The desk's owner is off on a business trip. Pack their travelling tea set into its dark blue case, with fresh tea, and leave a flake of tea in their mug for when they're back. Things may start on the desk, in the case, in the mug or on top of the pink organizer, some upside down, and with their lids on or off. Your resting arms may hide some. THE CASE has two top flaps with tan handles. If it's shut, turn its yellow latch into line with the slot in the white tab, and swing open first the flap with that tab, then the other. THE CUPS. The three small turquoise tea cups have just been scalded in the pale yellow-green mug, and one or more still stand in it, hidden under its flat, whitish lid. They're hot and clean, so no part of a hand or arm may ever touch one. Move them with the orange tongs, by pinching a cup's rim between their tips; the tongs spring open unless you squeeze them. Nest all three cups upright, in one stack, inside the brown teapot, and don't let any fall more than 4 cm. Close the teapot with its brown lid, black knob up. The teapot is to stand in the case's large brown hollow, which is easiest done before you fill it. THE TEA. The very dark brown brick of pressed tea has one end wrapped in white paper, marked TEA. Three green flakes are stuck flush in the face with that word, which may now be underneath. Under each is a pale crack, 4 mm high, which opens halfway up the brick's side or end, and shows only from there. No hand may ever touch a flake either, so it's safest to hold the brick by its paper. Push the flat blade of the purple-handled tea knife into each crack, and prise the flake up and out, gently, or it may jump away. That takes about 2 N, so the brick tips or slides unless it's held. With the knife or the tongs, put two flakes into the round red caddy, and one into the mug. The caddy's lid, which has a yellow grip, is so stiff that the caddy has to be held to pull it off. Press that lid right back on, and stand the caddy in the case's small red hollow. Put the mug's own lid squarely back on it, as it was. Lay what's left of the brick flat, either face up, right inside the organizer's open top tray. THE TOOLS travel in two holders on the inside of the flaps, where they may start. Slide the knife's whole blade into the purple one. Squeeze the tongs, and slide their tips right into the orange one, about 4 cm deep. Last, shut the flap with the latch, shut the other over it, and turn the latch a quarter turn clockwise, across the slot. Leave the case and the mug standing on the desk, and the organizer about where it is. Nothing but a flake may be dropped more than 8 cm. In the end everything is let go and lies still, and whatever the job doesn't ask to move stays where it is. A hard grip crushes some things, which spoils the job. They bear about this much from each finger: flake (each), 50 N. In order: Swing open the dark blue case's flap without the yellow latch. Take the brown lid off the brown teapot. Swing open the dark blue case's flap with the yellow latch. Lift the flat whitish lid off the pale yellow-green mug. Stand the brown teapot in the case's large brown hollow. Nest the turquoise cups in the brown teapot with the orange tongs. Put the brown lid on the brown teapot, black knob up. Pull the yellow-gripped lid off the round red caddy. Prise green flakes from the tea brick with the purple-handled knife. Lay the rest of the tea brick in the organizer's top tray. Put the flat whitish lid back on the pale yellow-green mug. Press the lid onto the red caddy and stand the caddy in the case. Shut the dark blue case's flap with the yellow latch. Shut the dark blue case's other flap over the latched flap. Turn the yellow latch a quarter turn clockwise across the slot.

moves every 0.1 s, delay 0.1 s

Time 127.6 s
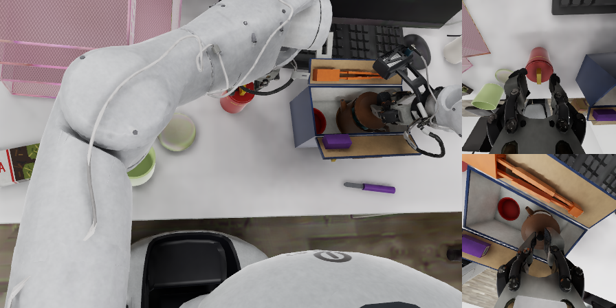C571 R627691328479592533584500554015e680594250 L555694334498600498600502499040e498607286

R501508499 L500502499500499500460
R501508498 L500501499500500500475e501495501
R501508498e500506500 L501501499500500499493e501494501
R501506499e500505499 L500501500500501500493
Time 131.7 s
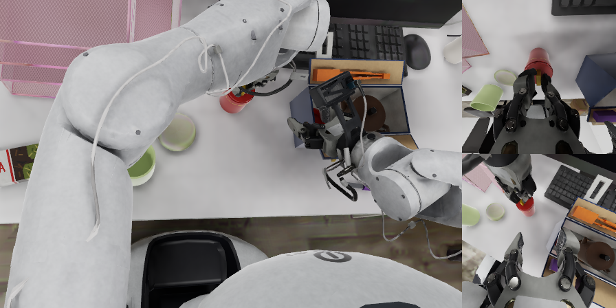C571 R579679319462565565586499551070e674606260 L555694334499600499600501499008e498606287

R475523500510500506508
R475526504512500507507
R482524500508500506505e486535501
R487522501508501505500e489533495
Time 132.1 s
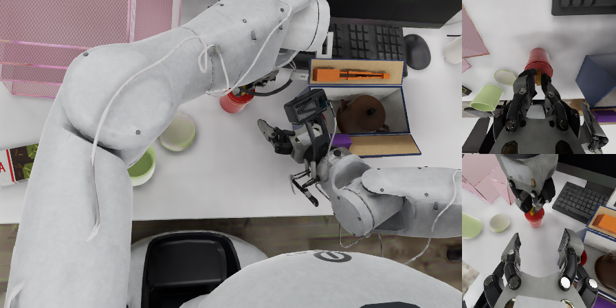C571 R568687320456550575586499551079e667618265 L555694334499600499600501499008e498606287

R487522505510501507500
R489526504510501506500
R493524503508501505500
R494519502506500504500
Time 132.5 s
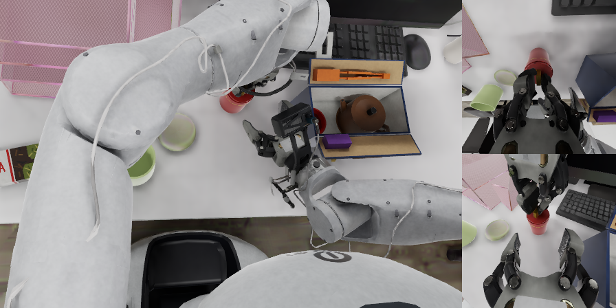C571 R563694323453534582587500550080e661631263 L555694334499600499600501499008e498606287

R497514503506500503500
R499512503505500503500e494517490
R499510502504501503500e495515490
R500509501503501502500
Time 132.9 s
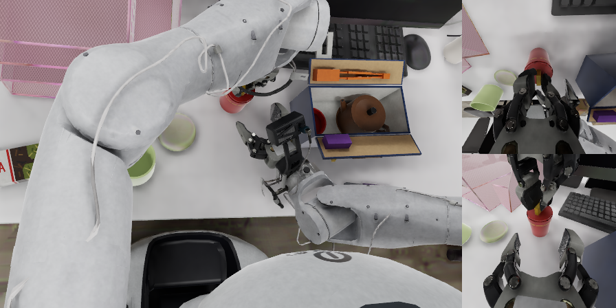C571 R562699324452524584587500550080e658637261 L555694334499600499600501499008e498606287

R498508501503500502500
R499507502504500502500
R499507502504500502500
R499506501502500502500
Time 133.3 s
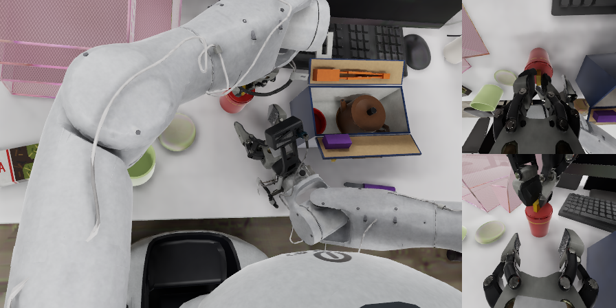C571 R562702325451518585587500549080e656641259 L555694334499600499600501499008e498606287

R500503500
hold
hold
hold
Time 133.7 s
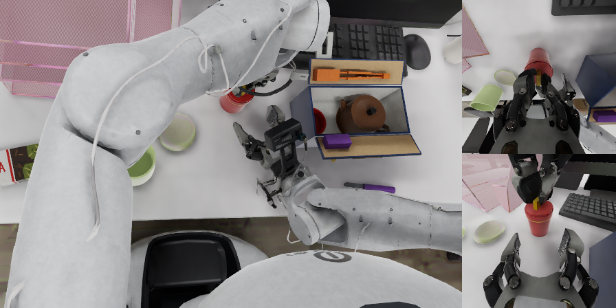C571 R562703325451517586587501550080e654643259 L555694334499600499600501499008e498606287

R494505510
R490509518
R492506515
R493503514
R493504514
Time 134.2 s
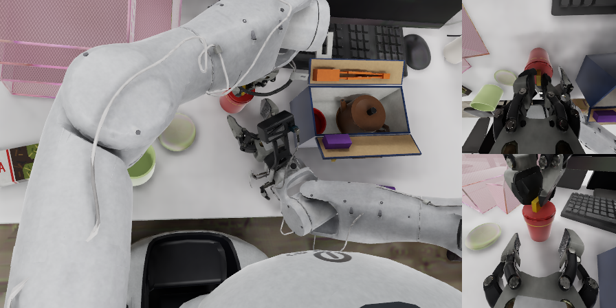C571 R559706330451517586587501549080e651644261 L555694334499600499600501499008e498606287

R493503514
R495502510
R496501509
R496501508
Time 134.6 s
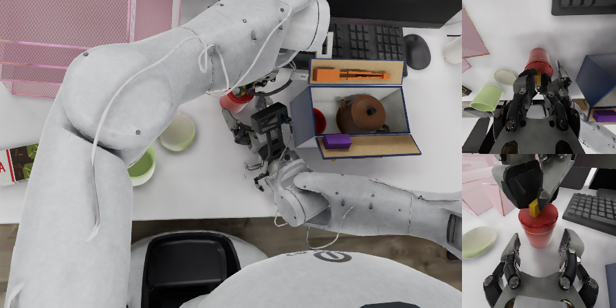C571 R556708334451517586587501549080e647646262 L555694334499600499600501499008e498606287

R497501508e495504499
R496501507e495504499
R497502506
R496502505
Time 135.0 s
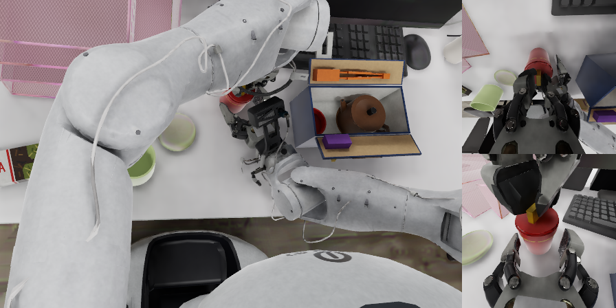C571 R555708337451516586587501549080e645646262 L555694334499600499600501499008e498606287

R498501504500500500460
R499499502500500500460
R500499501500500500460
R501499502501501499460
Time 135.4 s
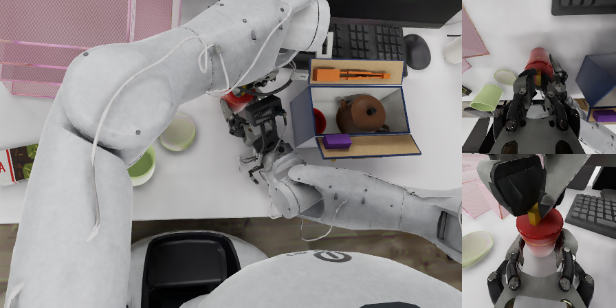C571 R554709338451517585587502550062e644647263 L555694334499600499600501499008e498606287

R501499502501501499460
R501499501501500499460
hold
hold
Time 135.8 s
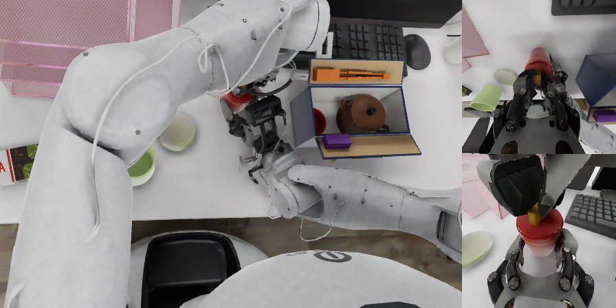C571 R554709338451517586587501549062e644647263 L555694334499600499600501499008e498606287

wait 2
L500496500
L500492500
L500488500
L500486500
R501502500 L501482500
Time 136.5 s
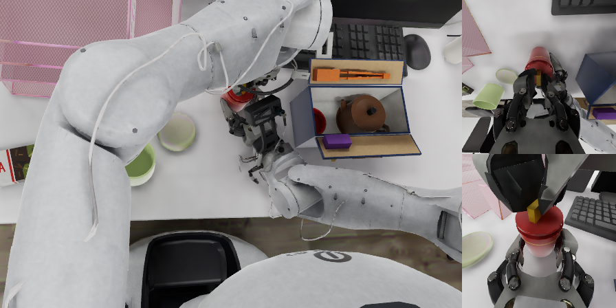C571 R554708338451516586587500550062e644647263 L555692334498600499600502498008e497604287

L501478500
L500484504
L500492504
L500497502
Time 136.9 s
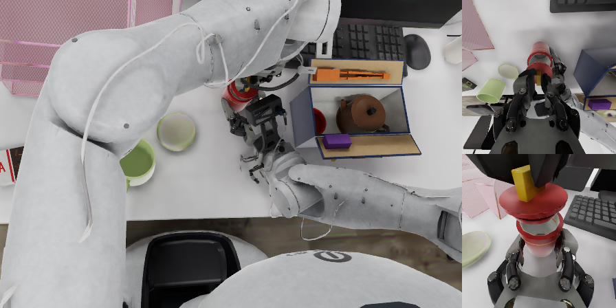C571 R554709338451516586587500549062e644647263 L555687333499600498600501499008e496601288

L500497503
L500497503
L500497503
L500497503
L500498502
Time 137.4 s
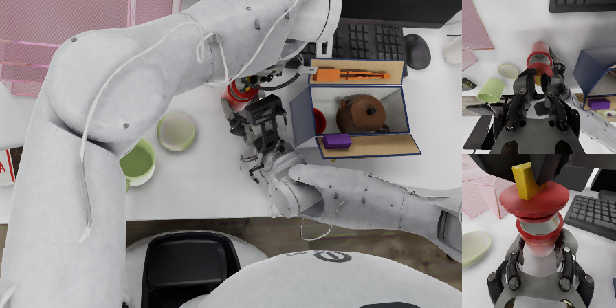C571 R554709338451516586587500549062e644647263 L555686333499600498600501499008e496601288

hold
hold
hold
R500500500500500501522
R500500500500500501522
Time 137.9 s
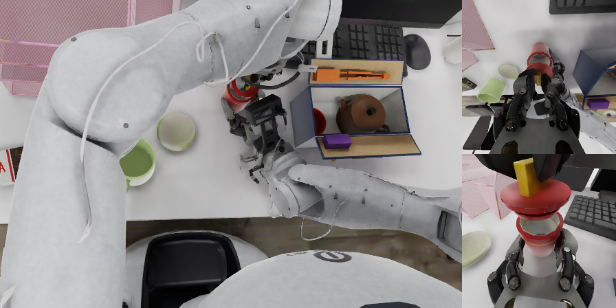C571 R554708338451516586587500550063e644647263 L555686334499600498600501499008e496600288

R501500501500501500517
hold
hold
hold
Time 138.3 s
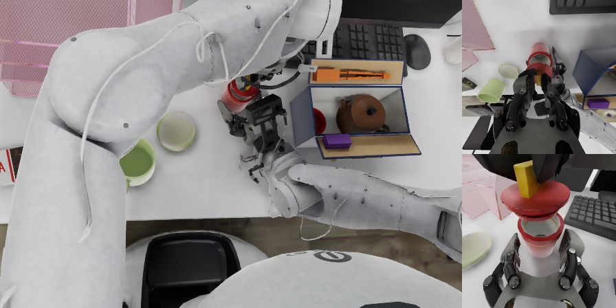C571 R554708338451516586587501549081e645647263 L555686334499600498600501499008e496600288

hold
R506496489
R512491478
R515486472
R514482471
R510485479
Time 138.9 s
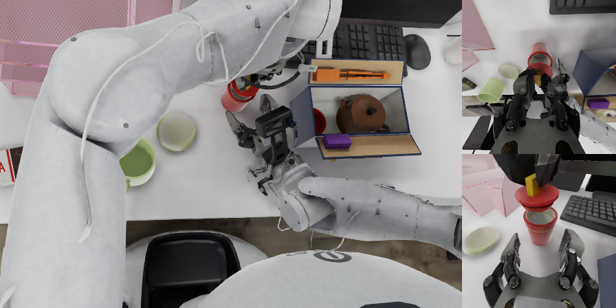C571 R559704330452516586587500549081e651644260 L555686334499600498600501499008e496600288

R507480483499498499500
R506472483
R506466484e522486488 Le503493501
R504478489e515493488 Le504492501
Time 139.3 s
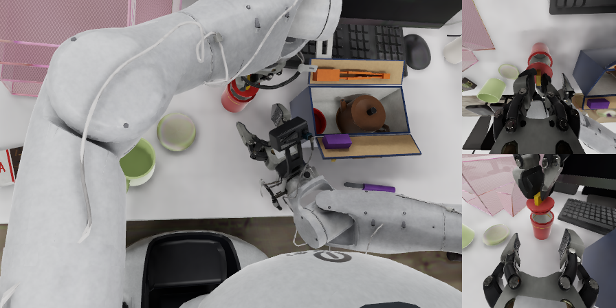C571 R562695323451517585587500550081e659639257 L555686333499600498600501499008e496600288

R507481487499499499500 L498497499501505501493
R509476482499497498500 L499494493500509500493
R509469480499497499500 L499492490499510500493
R507479487 L498495493499506500493
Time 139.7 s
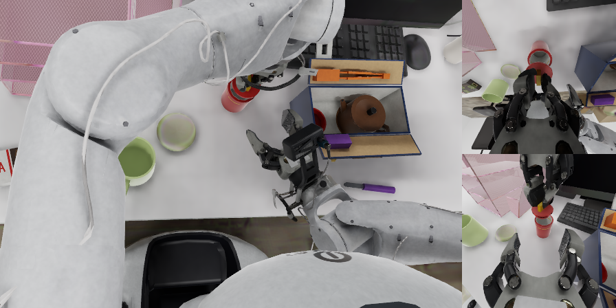C571 R564685316449519584585499552081e666634253 L555684332498600499600502491008e495597288

R509482485499498499494e516488484 L498495492500507500493
R513481479499497497494e521482478 L498495489500511500493
R516479474498497497500 L498494487499512500493
R510487484499498499500 L498497491499507500493
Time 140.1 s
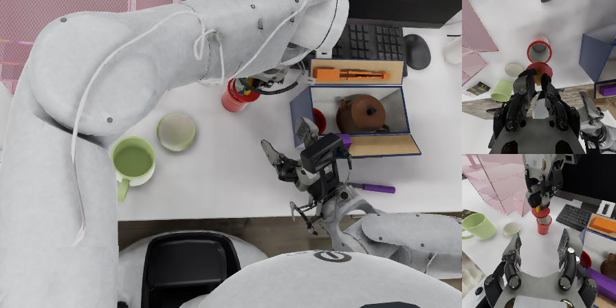C571 R569677309446522581583498556076e673627247 L555681329498600499597502478008e492594288

R511492485499497499500 L498498491500508500493
R516492480499496497500 L498498487499512500493
R521495479498496496494 L497500483499514500493
R520498480498496497494 L496503481499515500493
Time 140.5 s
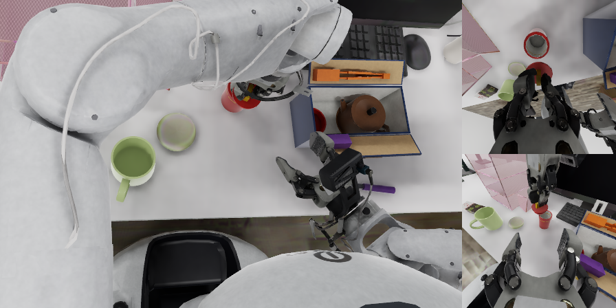C571 R574674301443525578580497560075e679618240 L554680325498600500593502463008e490591288

R524504481498496496490 L497506483499513500493
R528508480498495496493 L497506487499511499493
R531510479497495495500 L497507488499510499493
R520507488498497497500 L498505492499505500493
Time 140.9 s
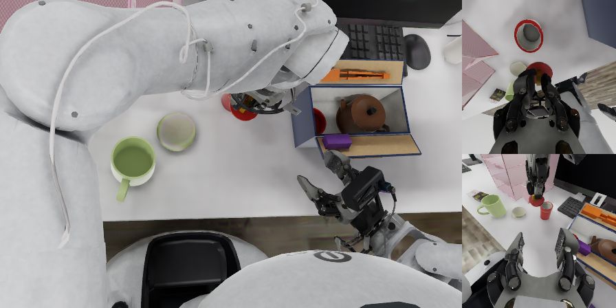C571 R583675292438530572575495566065e684607231 L554682320498600500584502446008e488590288

R520510491498497497494 L499506492499505500493
R525514489498494495494 L499507492499507500493
R534519488497494493500 L499509489498508500493
R523512493498496496500 L499507492499505500493
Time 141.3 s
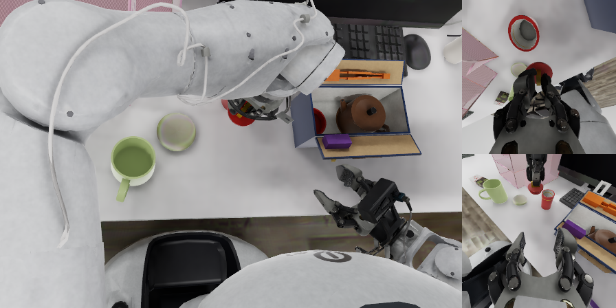C571 R592680287434536566569494572059e685599224 L553683318497600501578502438008e487590288

R524512496498495496494 L499509491499507499493
R527515494497492495494 L498512489498511499493
R533517496497493493500e499486497 L497514488498511500493
R532515498498493493495e499488500 L498514488498511500493
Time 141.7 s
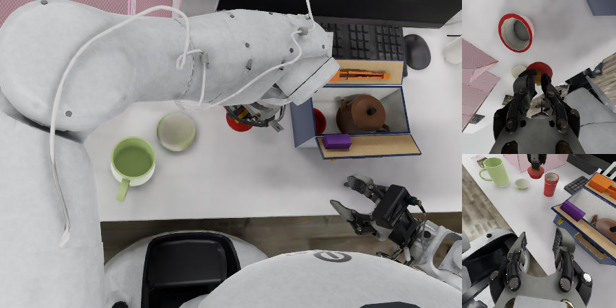C571 R602686284431543558561493579054e685593219 L553686316498600502569503428008e487590288

R532518496497491493500 L498515487498512500493
R529516499497493494500 L498518487498514500493
R524511502498495495500 L499521486498516500493
R527511502497492494494 L499520487498514500493
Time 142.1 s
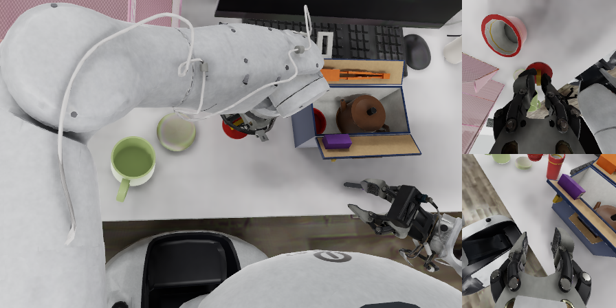C571 R613693282428551547551492586050e685590219 L553692313498600502553503415008e487592288

R533513504496490492494 L498517488498512500493
R529510507498493493500 L498512491498508500493
R528508508498492494500 L499512490497507499493
R531509507496489493500 L499515490497510499493
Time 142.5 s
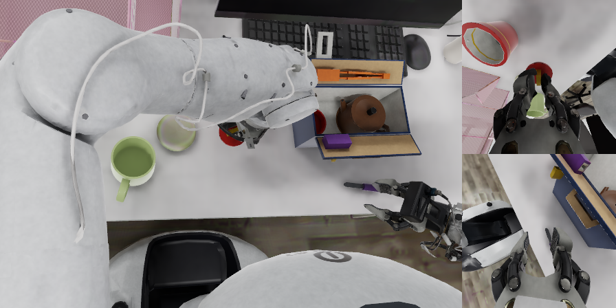C571 R624698282428560535539494592044e685591220 L553697311498600503538504407008e489593288

R531508510498491493500 L498514491498509500493
R528506510498491493500 L499515492498507500493
R525506509497491493500 L499516492498506500493e501511499
R524504511498492494500 L498516492497505500493e500511499
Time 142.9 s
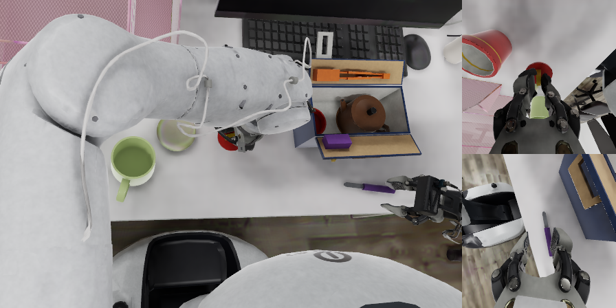C571 R636702284430569520524496597044e685593222 L553702310498600504524504403008e490595288

R517502508499494496500 L499512491497503499493
R514501507499496497500 L499510495
R511501506498496497500 L499509494
R510500506499496497500 L499509494497499500493
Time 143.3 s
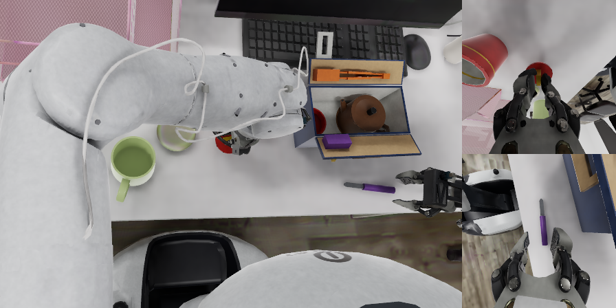C571 R643703286433574511515499599044e685596224 L553706309498600504520504402008e490599288

R508500506500497498500 L499508494
R507500504500498498500 L499507494
R506500503500498499500 L499506495
R506500503499497499500 L499506495
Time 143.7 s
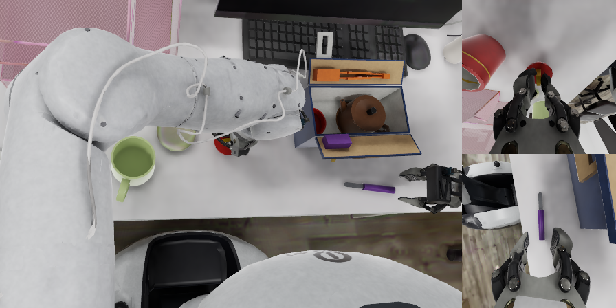C571 R646703287435576508511499599044e685598225 L553708309498600503520503402008e491600288

R506500504499498498500 L499506495
R505499505500498498500 L500505494
R503500502 L500504494
R501500502 L499503495
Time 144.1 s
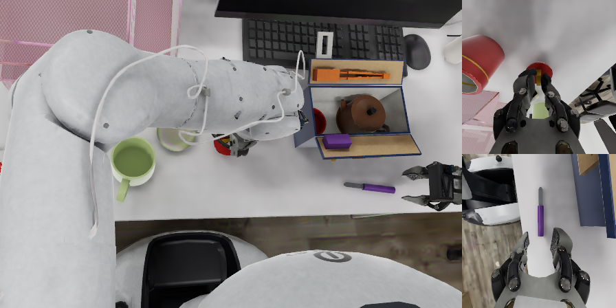C571 R648704287437577504508501600044e685599226 L553709309498600503520503402008e491601288

L499503495
L499502495
L499501497
hold
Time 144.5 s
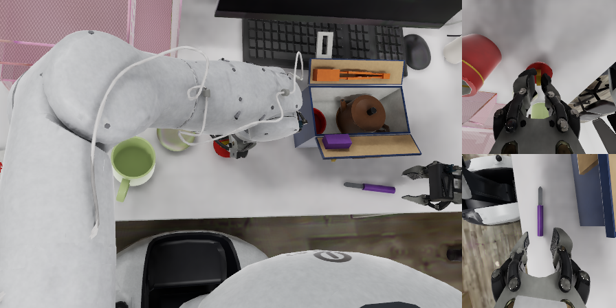C571 R648704288437577504508501600044e685599226 L552710308498600502520502402008e491601288

hold
hold
hold
R496507500 L500500500500501500523
R492515500 L500500500500501500523
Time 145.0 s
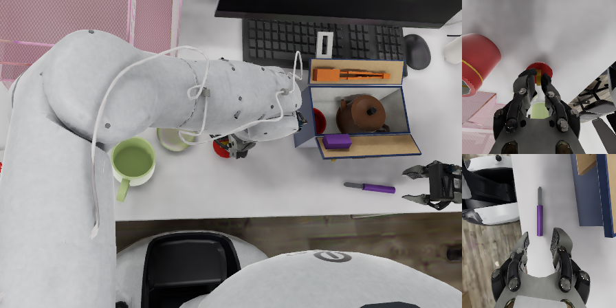C571 R648704289437577505508500600044e685600227 L552710308498600501520501402012e491600288

R491520498499501501500 L500500500500500500517
R492521497
R494520497
R494518498
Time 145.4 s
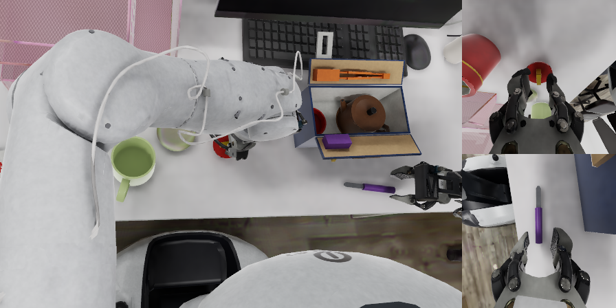C571 R645711289436577505508500600044e685603230 L552710308498600501520501402030e491600288

R497510498500500500460
R499504498500500500460
R500501498499500499471
R500501498499500499486
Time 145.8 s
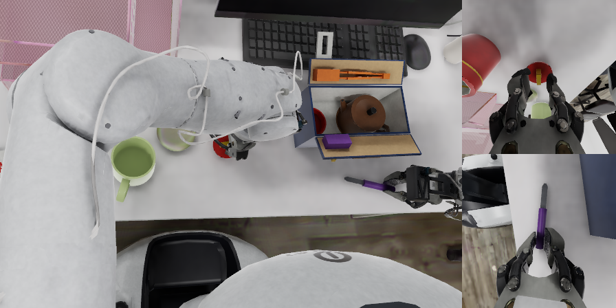C571 R643714289436577506508500600016e684605231 L552710308498600501520501402030e491600288

R501501498500500500486
R501501498500500500486
R501501498 L500487500
L500474500
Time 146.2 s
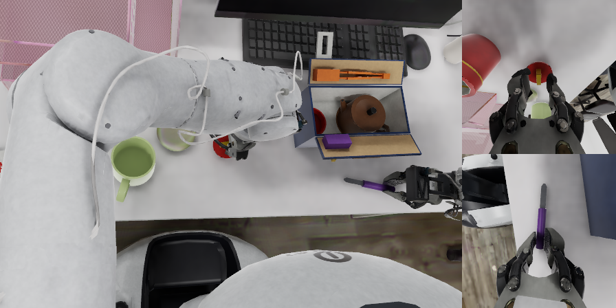C571 R643714289436577506508500600016e684605231 L552709308498600501520501402030e490599288

L491469500
L481470499
L481478499
L479483498e473491496
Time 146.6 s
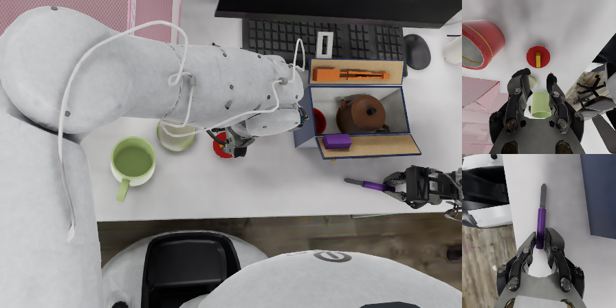C571 R643714288436577506508500600016e684605231 L548698307498600501520501402030e484592288

L472485495e467492494
L467484495500498500500
L479489497
L478491497500499500505
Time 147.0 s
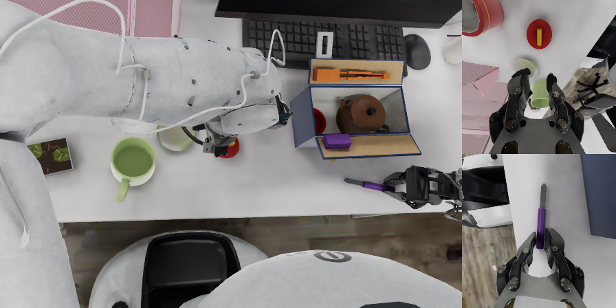C571 R643714288436577506508500600016e684605231 L538692305498600501521501402030e472588285

L470490495500500500505
L471491497
L476493497
L477494496e476499489
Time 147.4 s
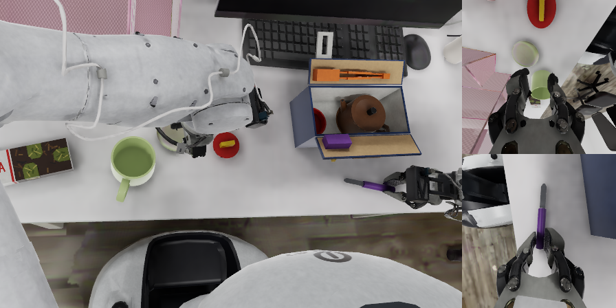C571 R643714288436577506508500600015e684605231 L527689304498600501521501402034e463585282

L474494496500499500508e474501487
L475495495500498500508
L474495495500499500509
L471495495500500500505
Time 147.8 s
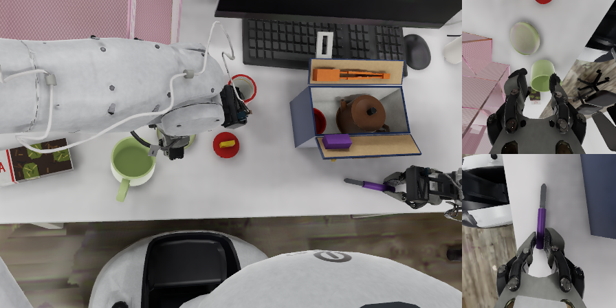C571 R643714288436577506508500600015e684605231 L517687302498600501522502402042e453584277

L467496495500499500510
L465497494500499500508
L470498495500499500505e475503479
L470499495499499500510e476506477
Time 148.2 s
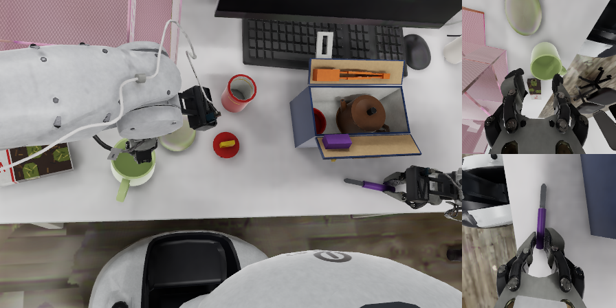C571 R643714288436577506508500600015e684605231 L504685300498600502522502403052e443582268

L467501493499499500509
L464502493500499500505
L478501495
L478501496500499500509
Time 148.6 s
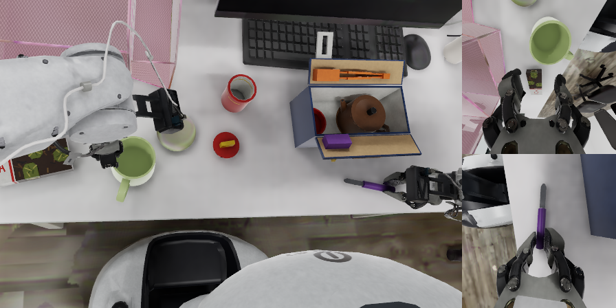C571 R643714288436577506508500600015e684605231 L491686298498600501523502403061e434584259

L470503495500499500509
L463505494500498500506
L478503496
L479504496500499500509e489508481
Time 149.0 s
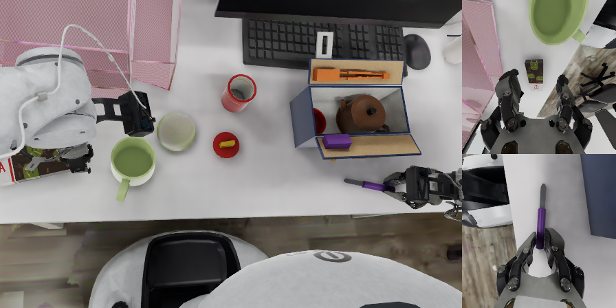C571 R643714288436577506508500600015e684605231 L480687296498600501524502403069e429584250

L471507495500499500509e488510476
L464510493499498500505
L477506496
L478508495499498500505
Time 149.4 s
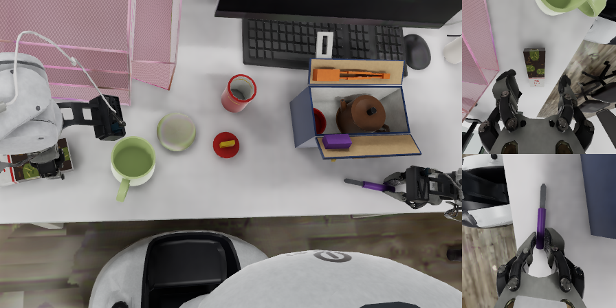C571 R643714288436577506508500600015e684605231 L469689294498600501524502403077e425587241

L471511495500499500505
L464514493
L469513493
L472513494
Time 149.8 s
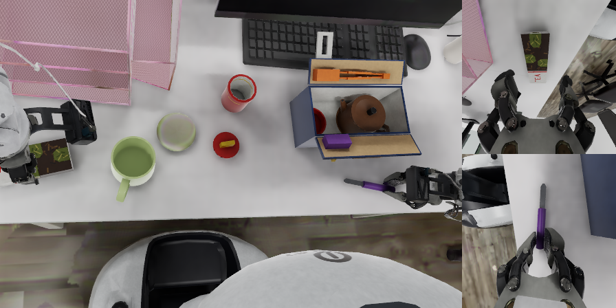C571 R643714288436577506508500600015e684605231 L458693292498600502525502403082e423588235

L475513495
L478513495
L484510495
L487508496
